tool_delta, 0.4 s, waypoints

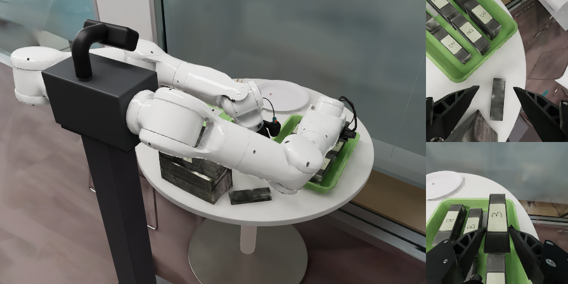R 415 820 1121, 36 71 60, 86 0 -52, 41. L 154 813 942, 31 95 1, 22 -6 -97, 65. Camera 922, -1 60 80, 100 1 0

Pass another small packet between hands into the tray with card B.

R500500500500500500485 L472513528506496505501
